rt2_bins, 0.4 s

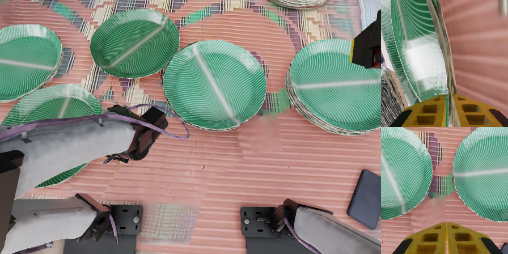R 279 -274 308, 48 0 -88, 1 -100 1, 0. L 196 257 43, 21 76 -62, -17 -59 -79, 5. Camera 57 -7 557, 35 2 -94, 1 -100 -2

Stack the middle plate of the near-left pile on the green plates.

0 128 128 128 128 128 128 255 128 129 135 129 129 128 255
